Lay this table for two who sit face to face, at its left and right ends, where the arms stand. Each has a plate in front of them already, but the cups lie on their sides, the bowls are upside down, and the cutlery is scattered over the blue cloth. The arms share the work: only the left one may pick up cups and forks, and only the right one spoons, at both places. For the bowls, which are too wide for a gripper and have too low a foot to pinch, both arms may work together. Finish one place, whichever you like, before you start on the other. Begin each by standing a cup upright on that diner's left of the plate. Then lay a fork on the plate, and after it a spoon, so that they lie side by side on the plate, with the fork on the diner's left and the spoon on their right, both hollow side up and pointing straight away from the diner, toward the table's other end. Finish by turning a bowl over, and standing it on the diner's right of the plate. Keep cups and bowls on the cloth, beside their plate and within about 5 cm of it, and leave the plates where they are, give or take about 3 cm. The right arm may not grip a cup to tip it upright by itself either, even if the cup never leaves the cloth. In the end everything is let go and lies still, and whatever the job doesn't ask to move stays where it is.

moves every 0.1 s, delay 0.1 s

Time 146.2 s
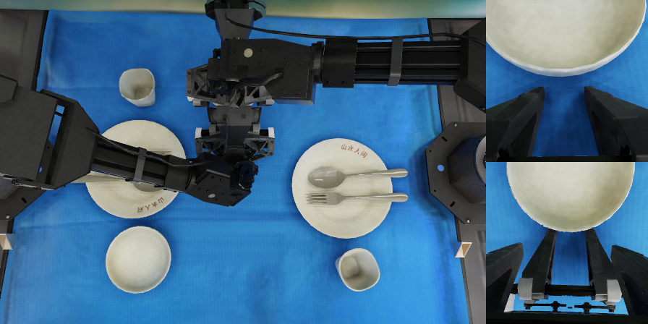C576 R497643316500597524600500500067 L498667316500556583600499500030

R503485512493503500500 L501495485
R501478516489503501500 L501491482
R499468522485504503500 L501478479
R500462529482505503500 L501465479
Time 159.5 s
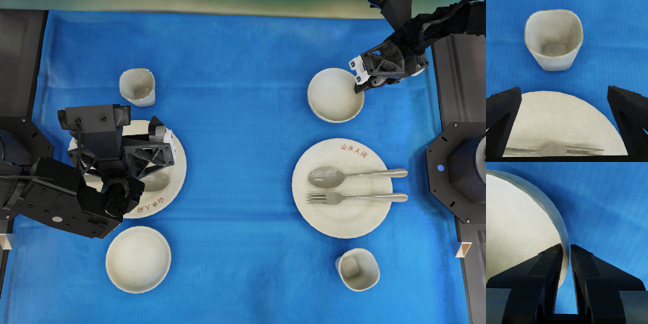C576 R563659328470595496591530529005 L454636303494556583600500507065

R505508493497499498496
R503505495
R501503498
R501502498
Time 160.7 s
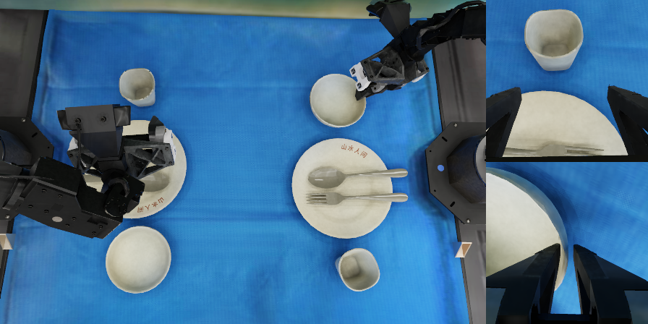C576 R564662326473596492592529528022 L454636303494556583600500507065

R498496503
R498493504
R499490504
R501484506
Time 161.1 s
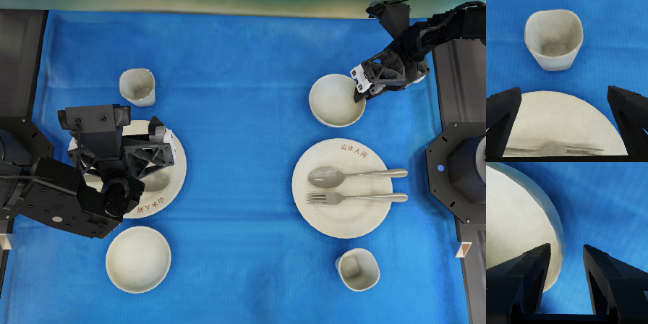C576 R565661325473596491591528529024 L454636303494556583600500507065

R502479507
R507469506
R511460505
R520455494
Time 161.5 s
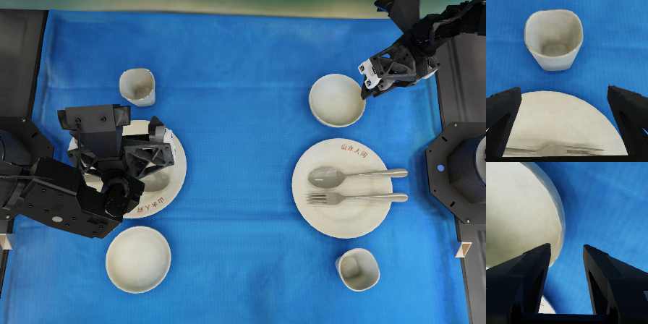C576 R568653325473596491591528529024 L454636303494556583600500507065

R527452485
R531455478
R533460474
R530467476
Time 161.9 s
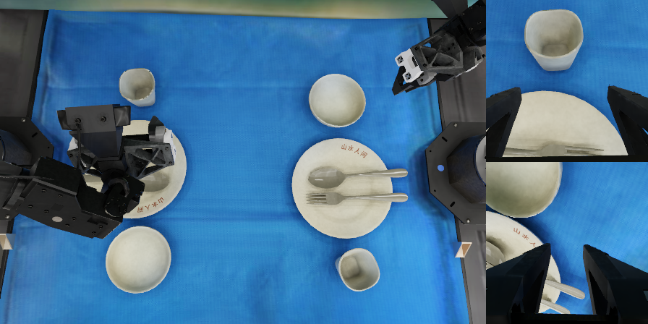C576 R577637318472596493591529530024 L454636303494556583600500507065

R526471479
R516483488
R507492496
R501498500
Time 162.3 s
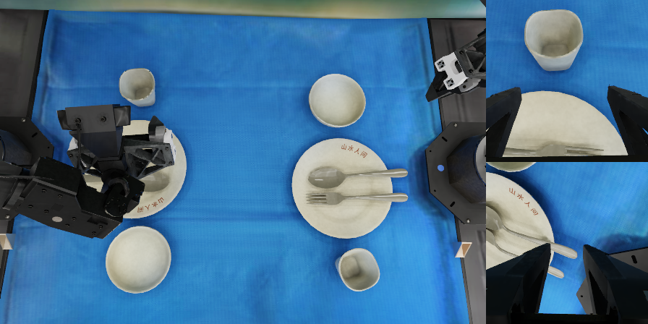C576 R584630312472596493591529529024 L454636303494556583600500507065

hold
R500499503
R500499502
hold
R500499502
hold
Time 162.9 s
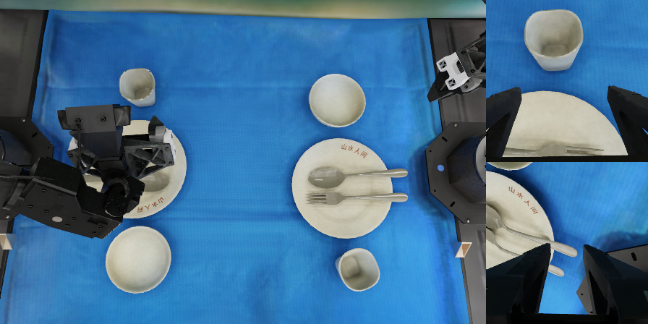C576 R584630312472596493591529528024 L454636303494556583600500507065

hold
R499498502
R499498501
R499498501
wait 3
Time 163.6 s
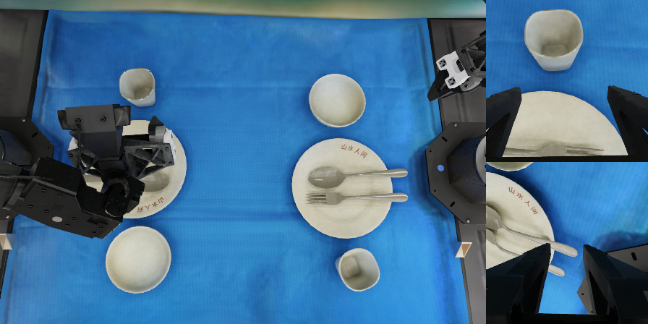C576 R584630312472596493592529528024 L454636303494556583600500507065

hold
hold
hold
hold
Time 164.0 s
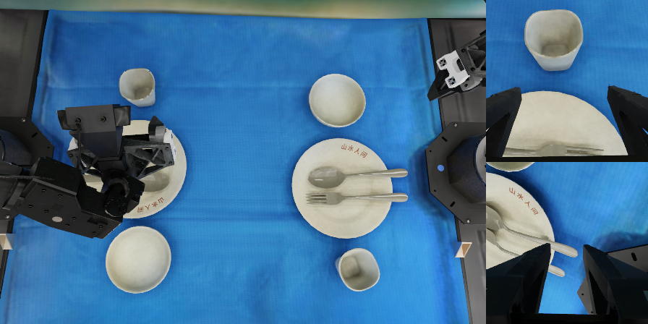C576 R584630312472596493592529528024 L454636303494556583600500507065

hold
hold
hold
hold
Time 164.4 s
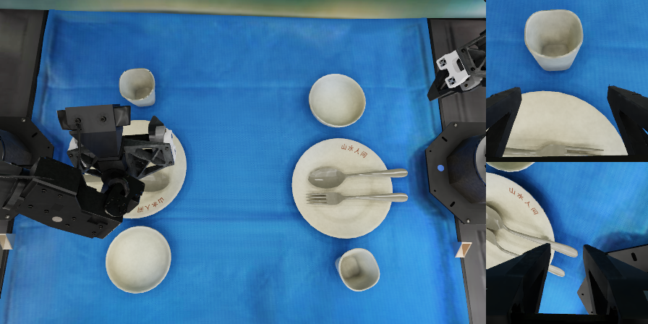C576 R584630312472596493592529528024 L454636303494556583600500507065

hold
hold
hold
hold
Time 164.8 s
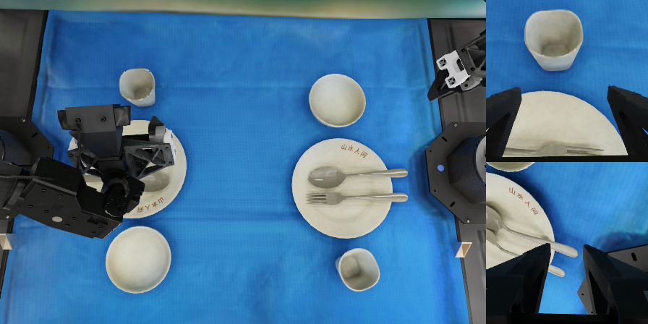C576 R584630312472596493592529528024 L454636303494556583600500507065

done
